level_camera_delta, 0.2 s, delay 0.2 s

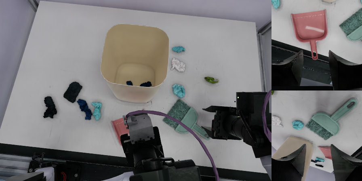R 262 614 73, 0 96 27, -7 27 -96, 54. L 28 570 -7, -10 80 60, 97 -5 23, 58. Camera 746, 1 96 28, 100 -2 0

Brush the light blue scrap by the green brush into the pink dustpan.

R510539473480524511499 L508565460489489504501
